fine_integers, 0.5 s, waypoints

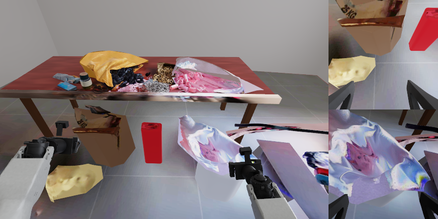R 607 -302 -45, 84 -11 -53, -1 -98 18, 89. L 660 495 33, 73 0 -68, -3 -100 -3, 66. Base. Camera 153 58 628, 79 0 -61, 0 -100 0
60670,-30246,-4477,26101,1114,14326,8894,65997,49507,3335,-28616,709,-12524,6615,0,0,0

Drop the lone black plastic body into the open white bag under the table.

60767,-30179,-3454,25964,1113,14570,8958,67788,53975,7340,-28732,643,-12623,5334,0,0,0
